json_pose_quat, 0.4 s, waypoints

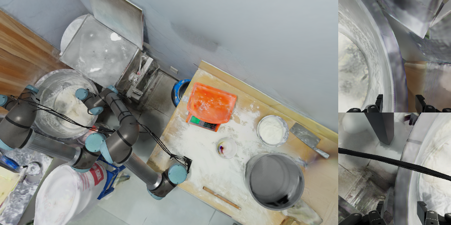R 245 472 -103, 0 0 -100, -44 90 0, 57. L 4 956 -105, -8 6 -100, -44 89 9, 56. Camera 232 -125 1458, 8 3 -100, 35 -94 0
{"right": {"position": [0.245, 0.472, -0.103], "rotation": [0.002, 0.228, -0.974, 0.001], "gripper": 0.057}, "left": {"position": [0.004, 0.956, -0.105], "rotation": [0.033, 0.229, -0.972, -0.037], "gripper": 0.056}}

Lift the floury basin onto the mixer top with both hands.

{"right": {"position": [0.245, 0.471, -0.115]}, "left": {"position": [0.004, 0.956, -0.115], "gripper": 0.057}}
